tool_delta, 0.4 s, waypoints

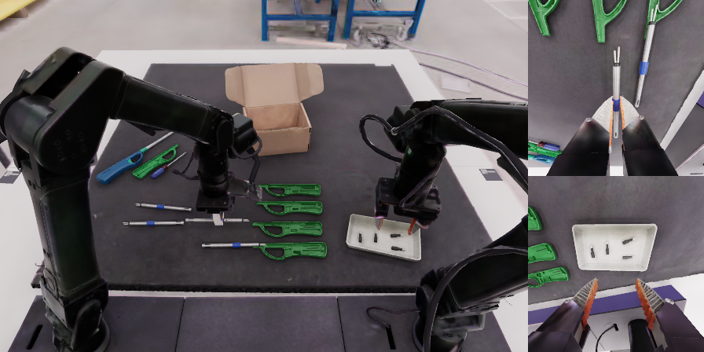R 255 526 417, 0 100 -1, 97 0 -23, 55. L -100 572 475, -1 100 -2, -2 -2 -100, 9. Camera 623, 0 69 73, 100 1 0

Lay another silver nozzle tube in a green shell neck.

R500500500500500500501 L522490511501501497491
